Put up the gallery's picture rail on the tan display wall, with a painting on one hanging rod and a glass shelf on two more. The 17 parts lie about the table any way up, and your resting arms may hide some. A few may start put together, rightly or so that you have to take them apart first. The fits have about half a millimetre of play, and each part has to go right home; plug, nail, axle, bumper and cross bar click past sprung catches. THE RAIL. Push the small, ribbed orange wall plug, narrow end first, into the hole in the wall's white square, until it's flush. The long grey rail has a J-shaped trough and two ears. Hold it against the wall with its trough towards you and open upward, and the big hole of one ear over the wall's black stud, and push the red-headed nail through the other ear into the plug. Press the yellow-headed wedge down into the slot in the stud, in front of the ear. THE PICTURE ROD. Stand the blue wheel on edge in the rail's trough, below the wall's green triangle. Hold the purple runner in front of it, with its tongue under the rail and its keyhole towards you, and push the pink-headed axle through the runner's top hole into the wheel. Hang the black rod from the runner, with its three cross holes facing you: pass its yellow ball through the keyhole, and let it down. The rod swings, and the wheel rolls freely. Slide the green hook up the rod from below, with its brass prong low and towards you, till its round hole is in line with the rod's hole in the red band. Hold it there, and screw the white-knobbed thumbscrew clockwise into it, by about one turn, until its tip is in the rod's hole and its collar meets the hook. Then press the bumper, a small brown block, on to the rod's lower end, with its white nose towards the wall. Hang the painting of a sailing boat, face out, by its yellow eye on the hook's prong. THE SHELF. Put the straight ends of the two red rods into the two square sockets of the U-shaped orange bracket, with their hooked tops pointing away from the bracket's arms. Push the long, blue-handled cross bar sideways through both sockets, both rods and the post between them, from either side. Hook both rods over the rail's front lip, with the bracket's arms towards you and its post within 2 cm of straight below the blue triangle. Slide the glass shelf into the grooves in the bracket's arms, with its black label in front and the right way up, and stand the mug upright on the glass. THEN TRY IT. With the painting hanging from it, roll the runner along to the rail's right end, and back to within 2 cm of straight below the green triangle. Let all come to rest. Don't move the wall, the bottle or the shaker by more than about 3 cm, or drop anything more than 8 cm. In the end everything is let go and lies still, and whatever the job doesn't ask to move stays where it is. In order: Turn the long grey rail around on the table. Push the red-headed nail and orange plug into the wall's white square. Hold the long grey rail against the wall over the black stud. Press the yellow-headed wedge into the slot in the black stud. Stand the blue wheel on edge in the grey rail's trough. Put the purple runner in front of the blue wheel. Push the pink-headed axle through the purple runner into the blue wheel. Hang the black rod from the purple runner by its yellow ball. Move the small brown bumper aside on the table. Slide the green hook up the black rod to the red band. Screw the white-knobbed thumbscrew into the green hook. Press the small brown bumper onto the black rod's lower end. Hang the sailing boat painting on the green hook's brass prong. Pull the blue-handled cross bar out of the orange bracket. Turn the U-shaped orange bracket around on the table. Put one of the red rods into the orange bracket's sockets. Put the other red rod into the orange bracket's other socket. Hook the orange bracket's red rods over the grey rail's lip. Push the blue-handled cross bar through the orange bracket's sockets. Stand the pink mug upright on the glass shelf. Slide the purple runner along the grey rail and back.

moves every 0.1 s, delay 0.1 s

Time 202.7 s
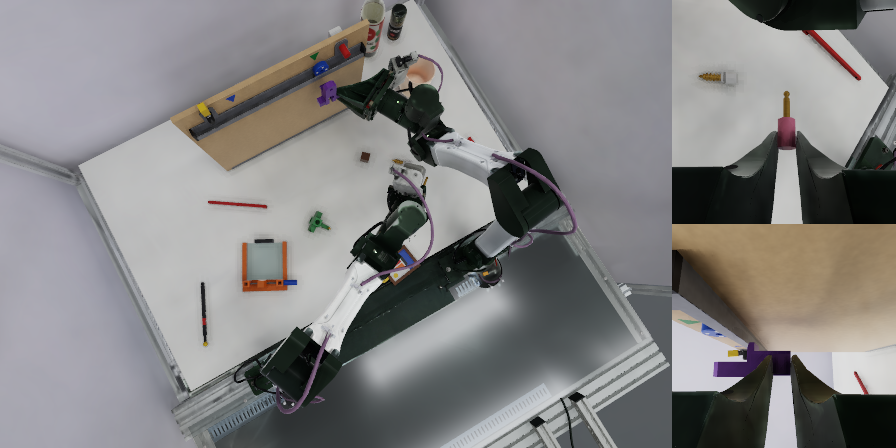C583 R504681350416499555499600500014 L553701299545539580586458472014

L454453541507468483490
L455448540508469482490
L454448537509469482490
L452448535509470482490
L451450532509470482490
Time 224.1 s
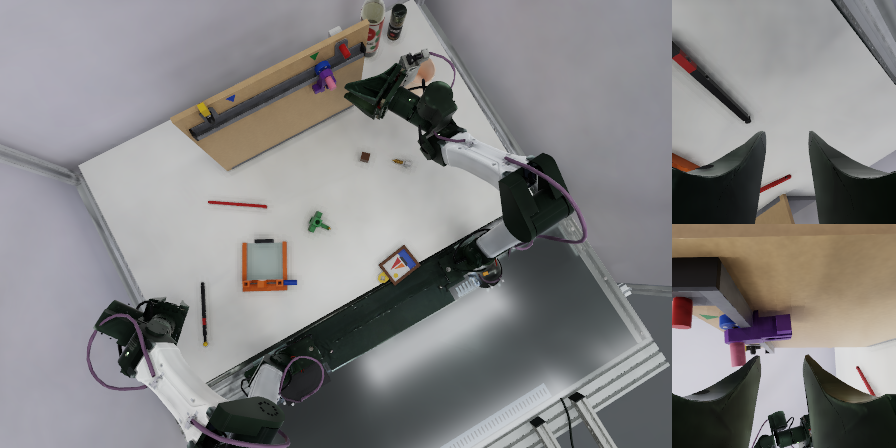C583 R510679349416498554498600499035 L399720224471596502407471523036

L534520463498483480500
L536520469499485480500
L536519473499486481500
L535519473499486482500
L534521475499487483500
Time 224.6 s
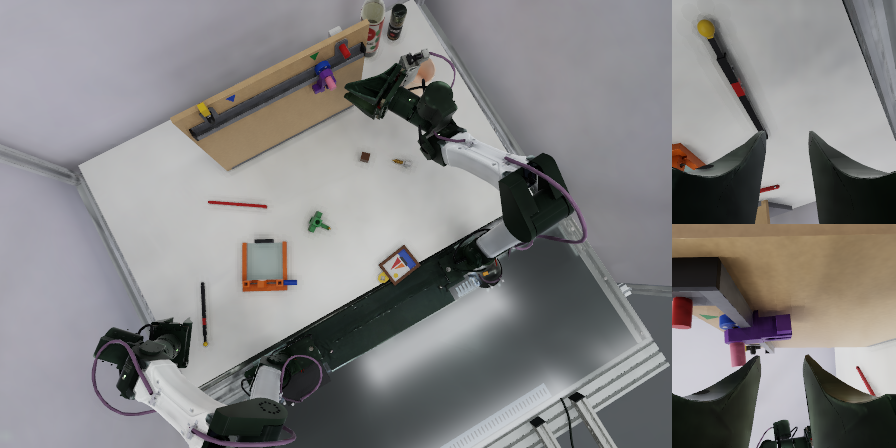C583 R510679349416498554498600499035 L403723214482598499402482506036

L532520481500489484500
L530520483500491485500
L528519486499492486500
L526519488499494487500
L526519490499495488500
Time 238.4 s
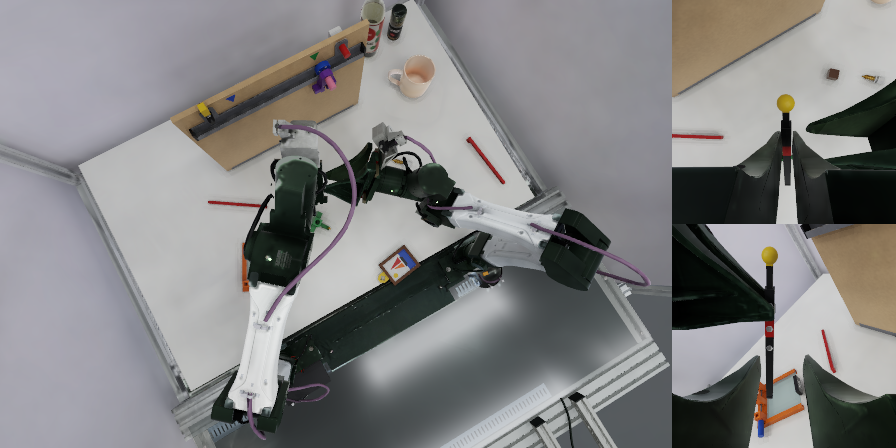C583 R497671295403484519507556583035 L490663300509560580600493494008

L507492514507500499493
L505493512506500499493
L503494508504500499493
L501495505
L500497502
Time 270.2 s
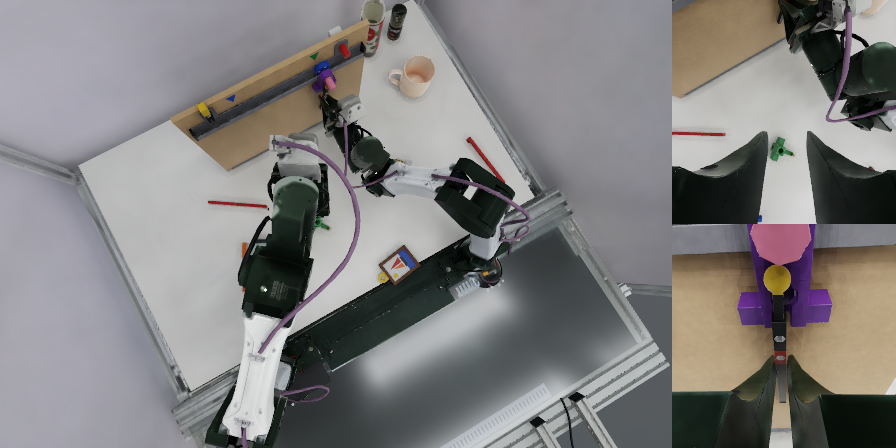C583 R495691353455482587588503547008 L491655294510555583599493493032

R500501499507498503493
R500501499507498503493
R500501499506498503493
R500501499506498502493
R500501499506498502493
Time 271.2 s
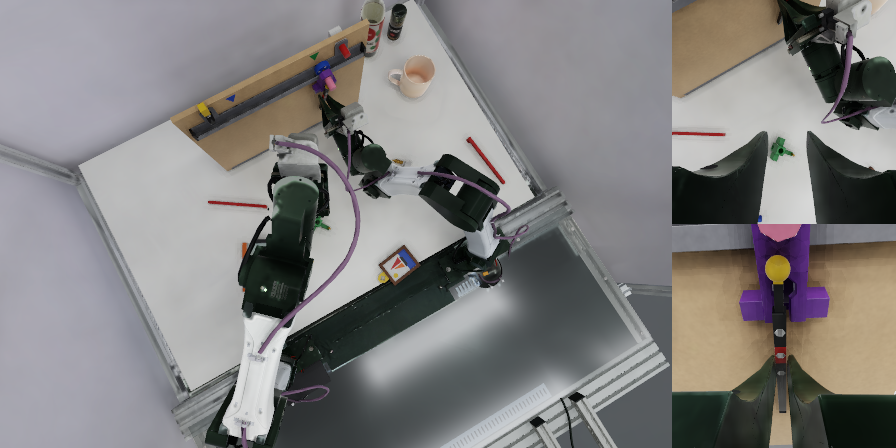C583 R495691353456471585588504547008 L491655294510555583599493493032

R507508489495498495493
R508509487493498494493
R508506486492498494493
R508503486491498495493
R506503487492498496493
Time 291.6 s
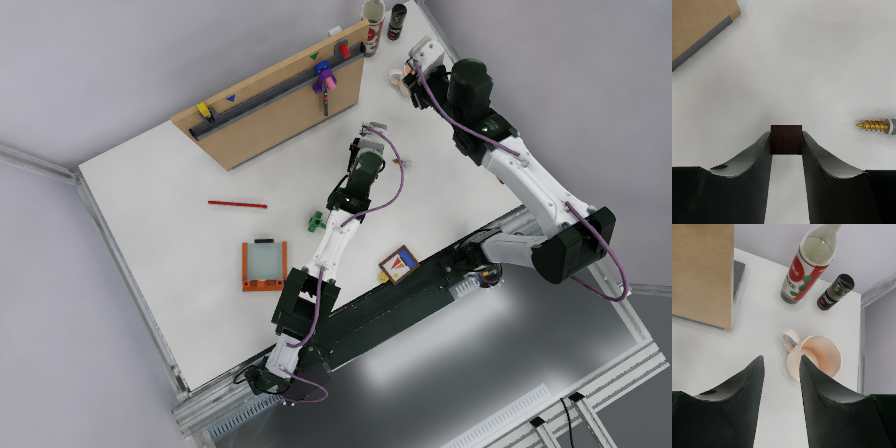C583 R545680359448536578574472562029 L525723330523550583597499474024

L500505500
L500505500
L500505500
L500505500
L500508498498496500490
L501511497495492499490
L500515495493486498490
L501518493490481497490
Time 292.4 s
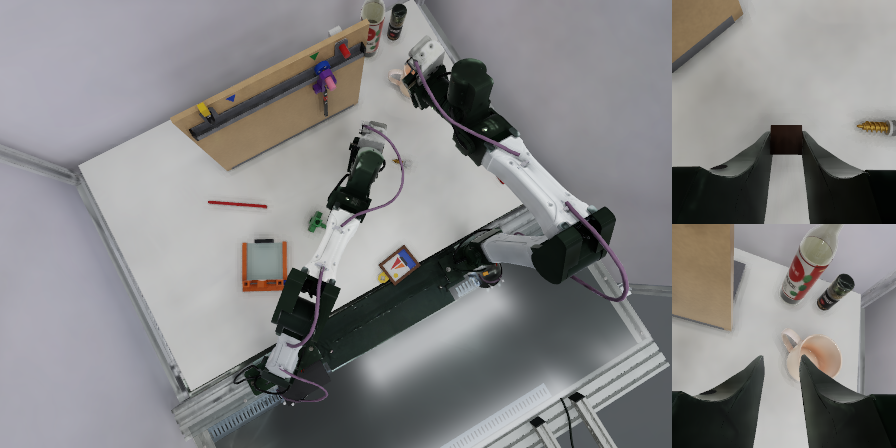C583 R545680359448536578574472562029 L524722330520551584597498478024

L499523488489476497490
L499526484488473498490
L496526481489471499490
L493524481490469500490
L489521480492467501490
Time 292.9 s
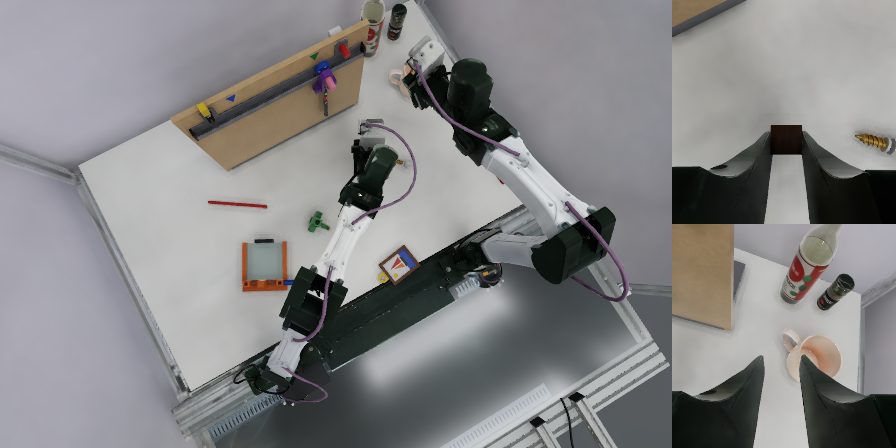C583 R545680359448536578574472562029 L525725328500559581600494504024

L487519479494467502490
L486515477497467504490
L485513476499467506490
L484509476502467508490
L483505475504468509490
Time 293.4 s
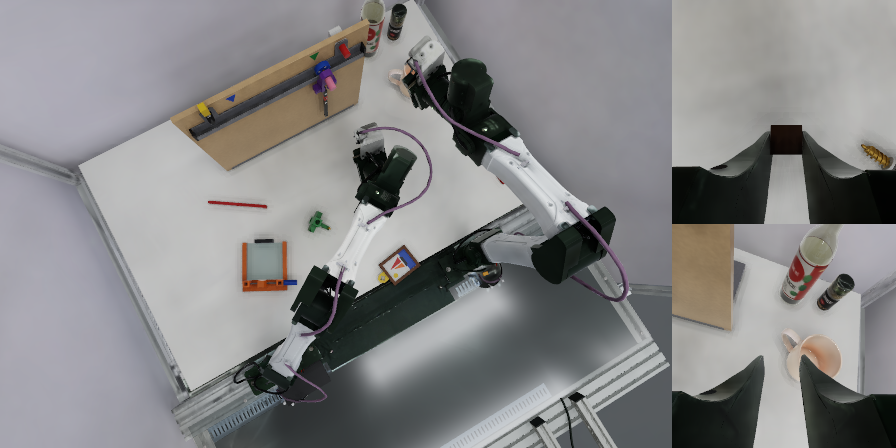C583 R545680359448536578574472562029 L523726324473560575593495537024

L482507476505471510490
L482509477505475511490
L484515481505480511490
L485519483503485510490
L488519486502489509490
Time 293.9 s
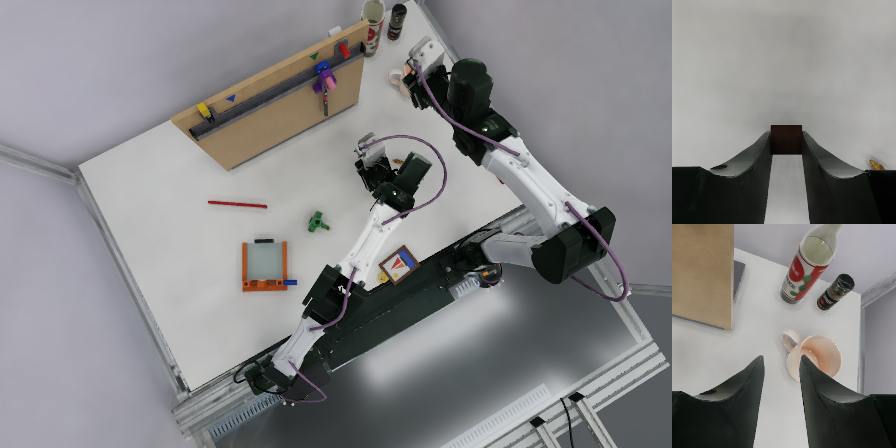C583 R545680359448536578574472562029 L520727320452554569581496559024

L491517489502492507490
L493515491502495507490
L495515492501496506490
L495517492500497506490
L496518491500497506490
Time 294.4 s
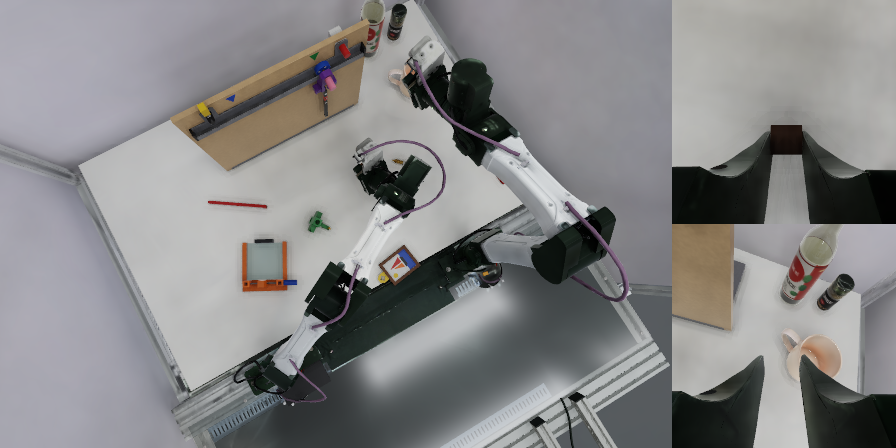C583 R545680359448536578574472562029 L519729319448552568578496562024

L496517491500497506490
L496515491500498506490
L496514491500498506490
L495514490499498506490
L495514490499498507490
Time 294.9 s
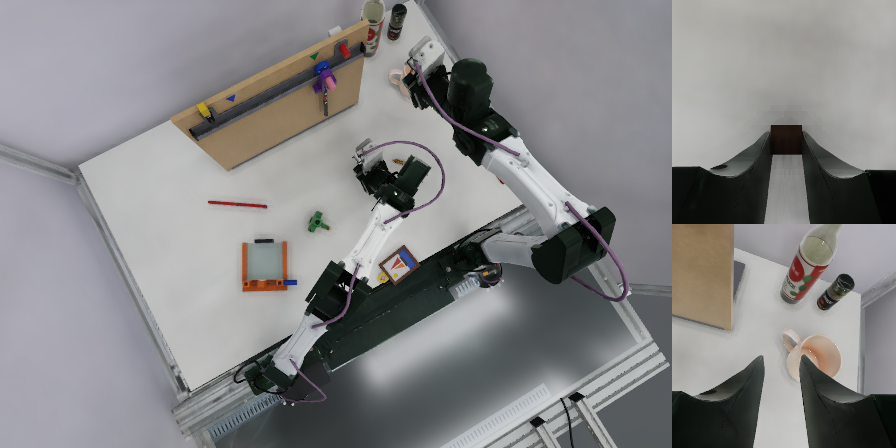C583 R545680359448536578574472562029 L519731319448552568578496563024

L496512491499498506490
L496509493499498504490
L496506496499499503490
L496501498
L497500499
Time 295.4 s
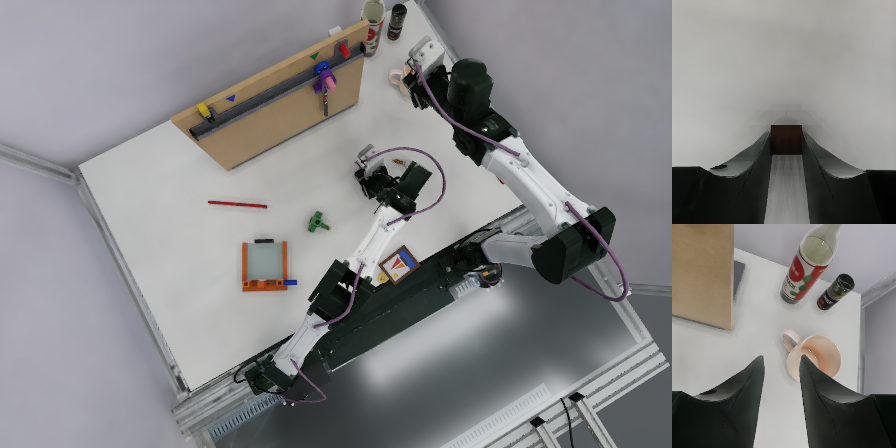C583 R545680359448536578574472562029 L519734317445549567577500564024

hold
hold
L500500499499500500516
L500500499499500500516
L500500499499500500515
hold
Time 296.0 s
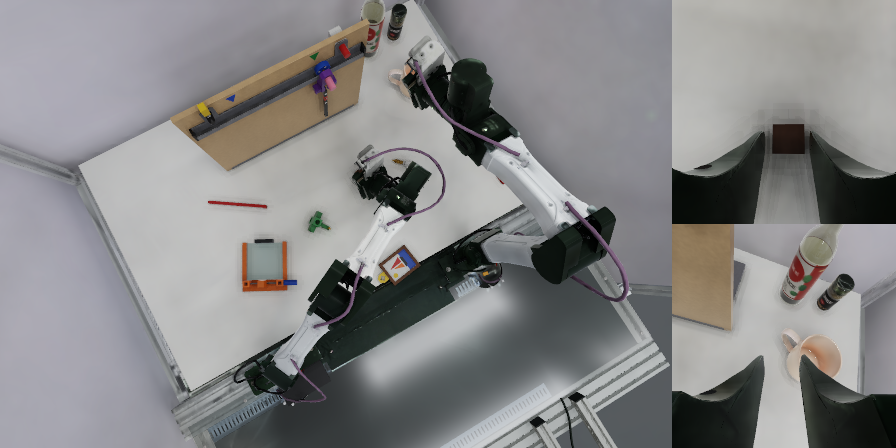C583 R545680359448536578574472562029 L518734316444549567577501564038

L502499501
L503499502
L503499502
L502499502
L502498502
L504492499
L507486496
L509481493
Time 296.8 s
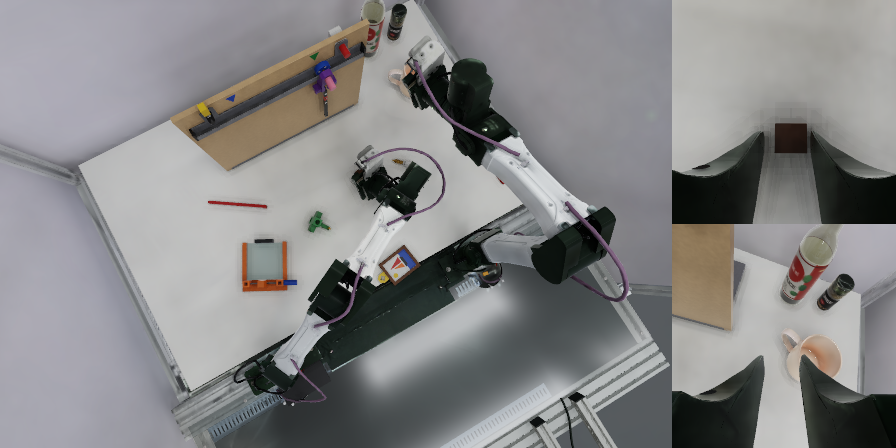C583 R545680359448536578574472562029 L518734316443549566577502564039

L510477491
L510475489
L509473488
R493505496496499503509 L504476492
R487510492492499505509 L502478496
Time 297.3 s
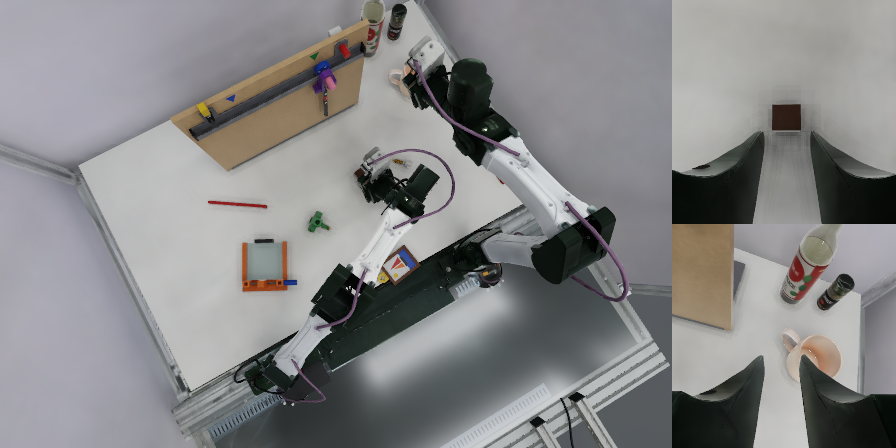C583 R545680359448536578574472562031 L522730313444550566577502564039

R478517486487499508507 L493479498501499499500
R472523481482499511500 L486478498
R464531475477498512500 L476474497499500497500
R461538471472499512500 L467469495497501496500
R464541470470499511500 L459463498496501494500
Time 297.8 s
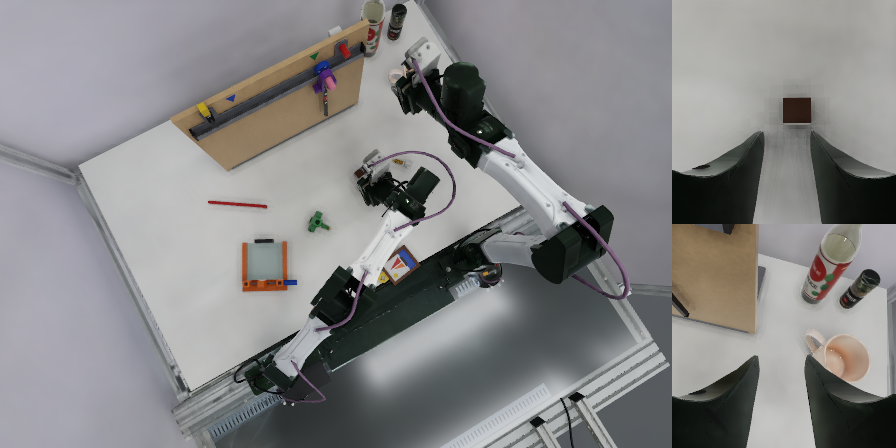C583 R538683355445538574576487564038 L519730310443552564577505564039

R466537470471500510500 L456461500495501492500
R473528474476501509500 L464467499495502493500
R474523475477501508500 L465473496493504493500
R474521475478501508500 L466476493492505494500
R474522475477501507500 L464478491491505494500
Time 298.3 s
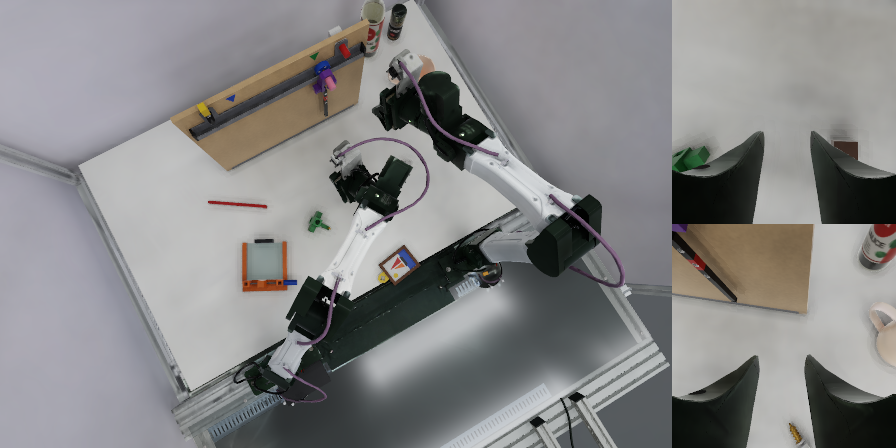C583 R528693346440550562577514563038 L502720309445560558576506565039

R474522474477502506500 L461473493492505493500
R474521473477502506500 L459472492492505493500
R475518473478502506500 L460473490492505494500
R476518472477503505500 L460475488491505494500
R476518472477503505500 L460476486490506494500
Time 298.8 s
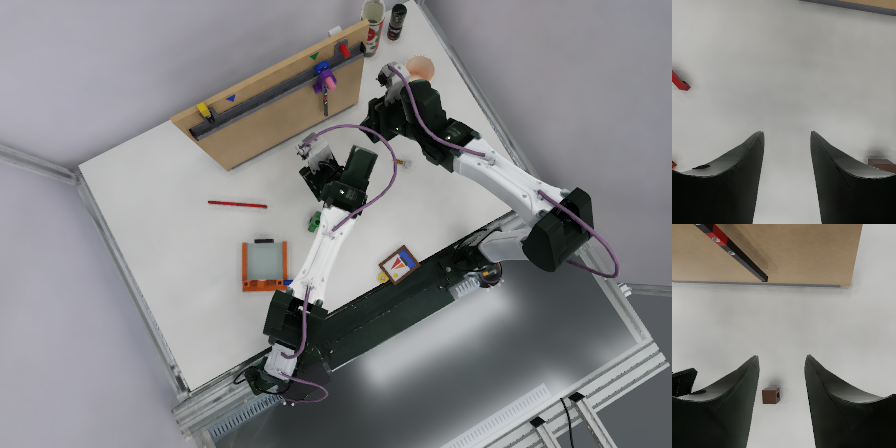C583 R522699338437557553576531556038 L488713309448567554576507565039

R477517472477503504500 L462478485489506494500
R477519469476504504500 L461478485489506494500
R476520466474505503500 L461476485489506494500
R479517471477504502500 L471475489493506494500
R479518468476505502500 L473471491495506494500
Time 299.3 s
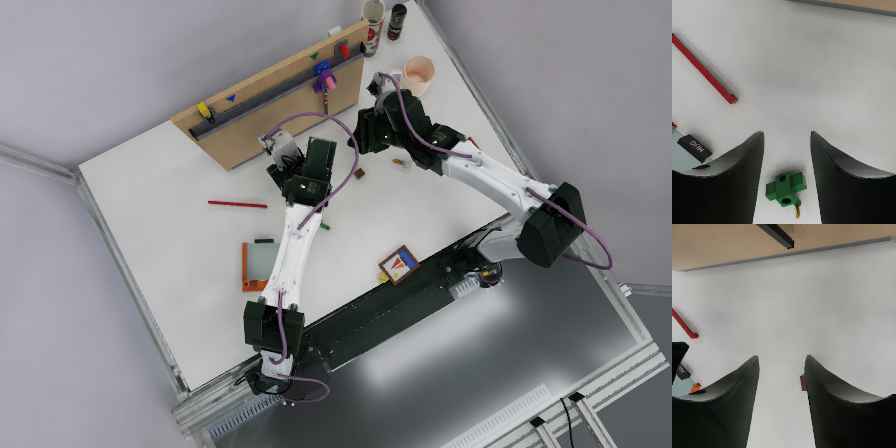C583 R514705329436564543576547544038 L471710305452576544576512563039

R479519465474506501500 L475469491496507494500
R478520460471508501500 L483472493498506495500
R477522456469508499500 L490476495500505496500
R480522456468510498500 L498480496501505497500
R481521456468511497500 L503482497502505497500
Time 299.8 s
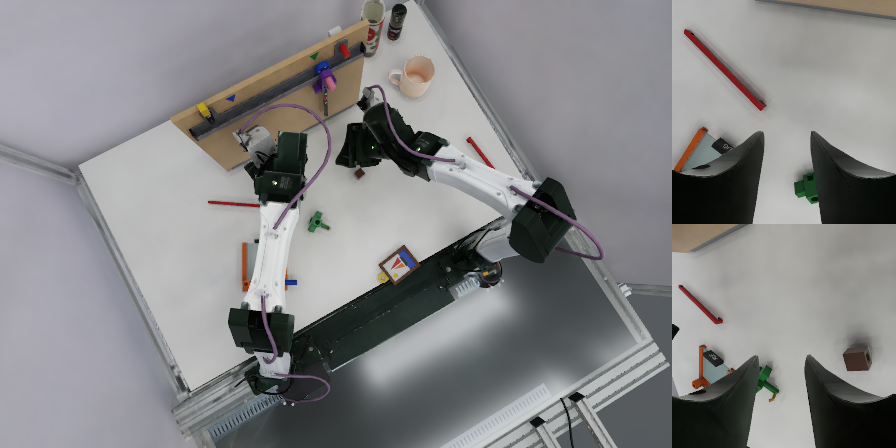C583 R507711317436571529577559524038 L462706303455580539578514561039

R483521456468512496500 L503481499503504497500
R484521456469512495500 L503481500504504497500
R486521456469513493500 L502482500504503498500
R488520456470513492500 L501486501503502499500
R489519458471513491500 L499494501
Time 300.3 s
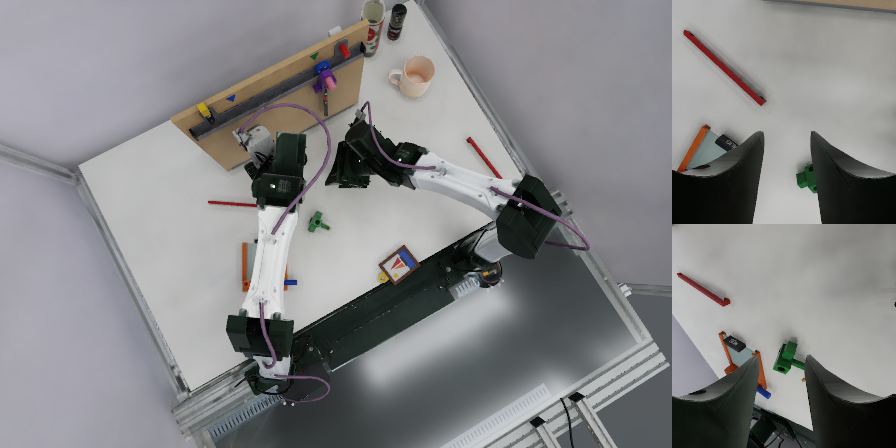C583 R500718302441580512580560492038 L464701303458580542581511558039

R491519461474512490500 L499502501
R493516468478510491500 L498506500
R495516474482509492500 L498506500
R496515478485507492500 L498506500
R496515481487506493500 L499506500
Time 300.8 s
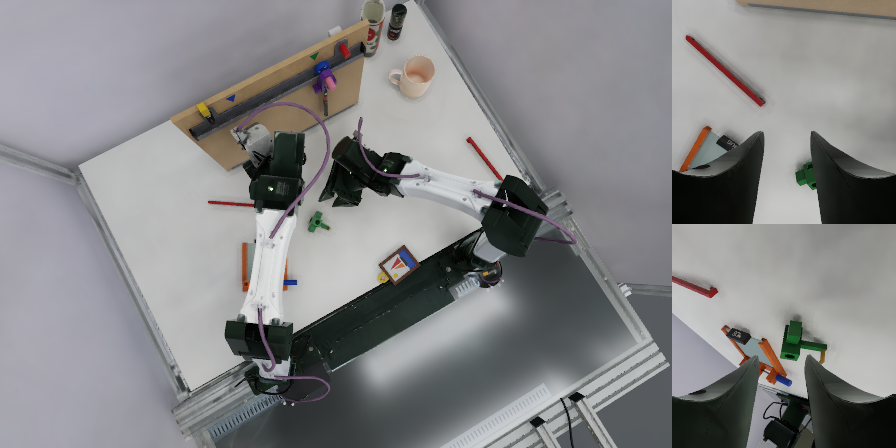C583 R497722293446584502580552471038 L463700303459580543581510558039

R497515482488504493500 L500506500
R498512485490503494500 L500506500
R498511487492502494500 L500506500
R498512488493501494500 L500505500
R497514487493501494500 L500505500
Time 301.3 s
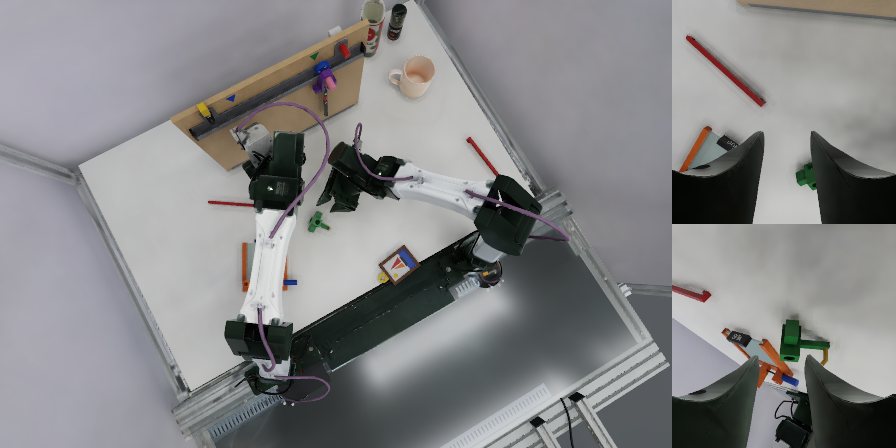C583 R496724291448585498580548464038 L463700303459580543581510558039

R496515487493501495500 L500505500
R497512488494500495500 L500504500
R497508490495500496500 L500502499
R497506492496500497500
R498505492496500497500
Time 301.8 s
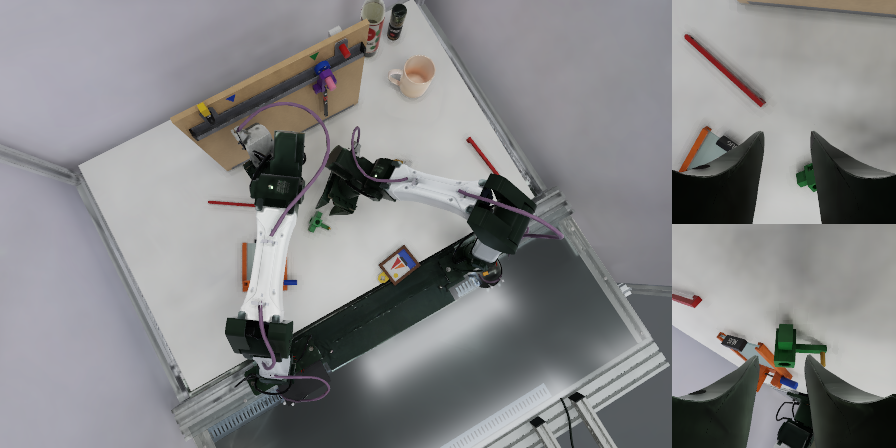C583 R495727289450586497581546462038 L463701303459581542581511558039

R498505492496499497500
R498505492496499497500
R498505493496499497500
R501504494497499497500
R503503496498500497500
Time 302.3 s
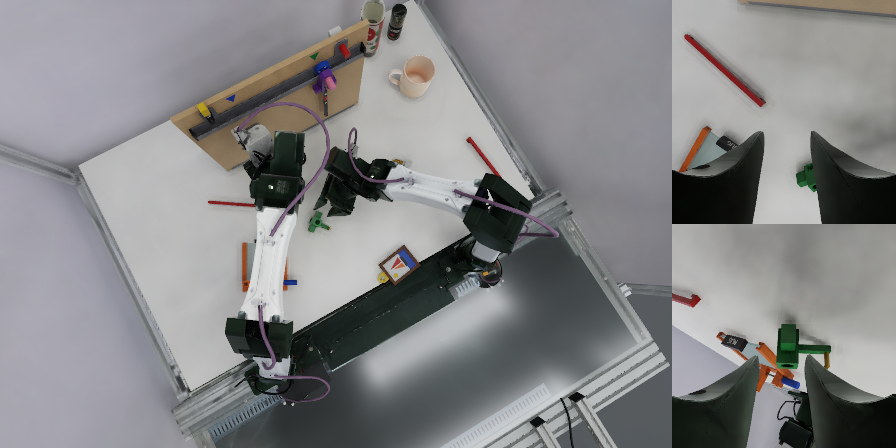C583 R494728288450587495581544462038 L463701303459581542581511558039

R504502498
R503501499
hold
hold
hold
